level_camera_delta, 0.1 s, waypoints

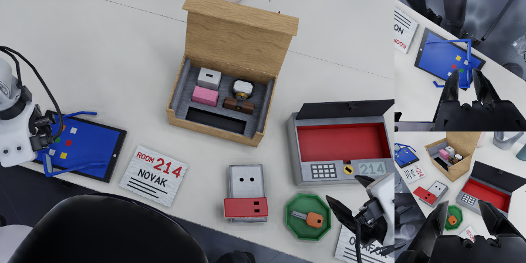R 224 541 82, -42 62 66, 85 1 52, 52. L -276 608 178, 8 97 -24, -97 2 -24, 21. Camera 669, 0 95 31, 100 0 0

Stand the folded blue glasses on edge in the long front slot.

R500500500500500500501 L493504496498499502499
